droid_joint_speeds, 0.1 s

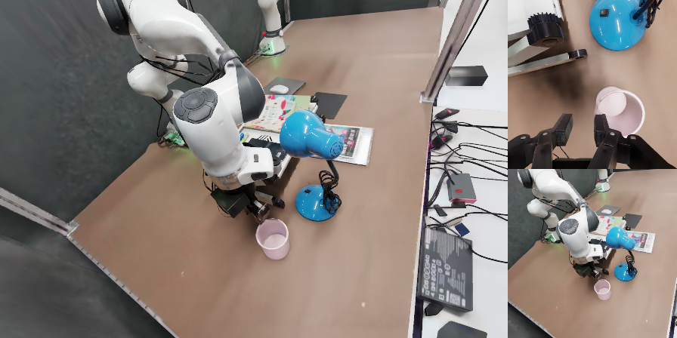R joints -16 33 -19 -92 16 122 -116, 589 -343 137, 0 5 -100, 97 -24 -1, 30. Camera 826 -547 642, -46 51 -73, 86 47 -21

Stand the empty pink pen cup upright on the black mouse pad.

[0.01, 0.06, 0.00, 0.06, 0.02, 0.03, 0.04, 0.53]
